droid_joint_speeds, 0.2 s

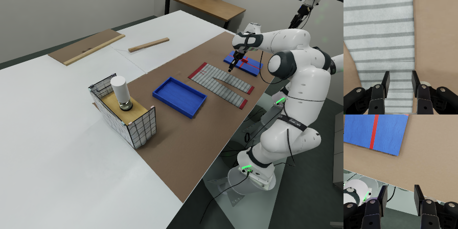R joints -17 -35 -10 -125 -6 90 -45, 311 -571 328, 0 0 -100, 34 -94 0, 40. L joints -42 34 -9 -84 5 116 -53, 486 -129 62, 0 1 -100, 4 -100 -1, 40. Camera 264 981 717, 32 -49 -81, -74 -66 11

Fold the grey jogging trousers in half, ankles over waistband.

[0.00, 0.01, 0.00, 0.01, 0.00, -0.01, 0.00, 0.54, -0.02, 0.33, 0.03, 0.39, 0.01, -0.04, -0.08, 0.54]
